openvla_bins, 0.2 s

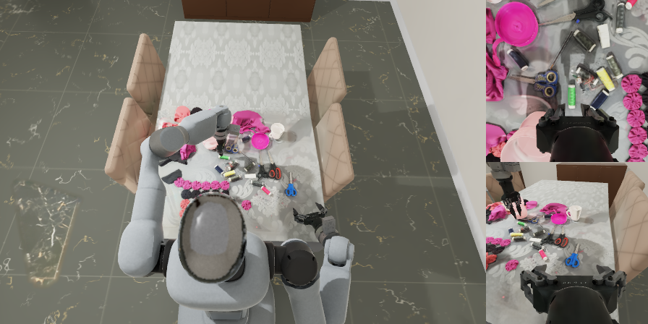R 267 188 1272, -22 -41 88, 97 -20 15, 102. L -106 -48 1495, -2 47 88, -16 87 -47, 33. Camera 1361, 2 -47 -88

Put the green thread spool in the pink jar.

128 128 128 128 128 128 255 134 130 132 128 128 128 82
